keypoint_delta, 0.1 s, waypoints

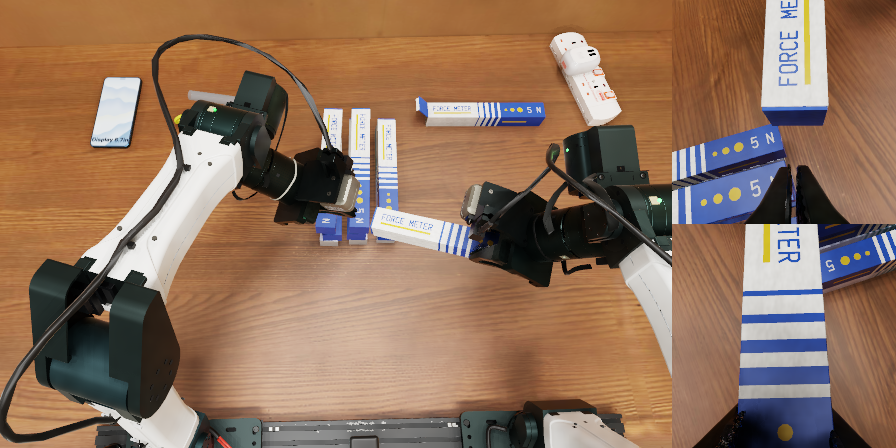R 189 612 186, -48 87 15, 31 0 95, 32. L 6 626 244, 76 63 -16, -27 9 -96, 4. Camera 801, -1 94 34, 100 1 0

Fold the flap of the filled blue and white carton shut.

R500500500500500509500500499 L497500499496504492500502512
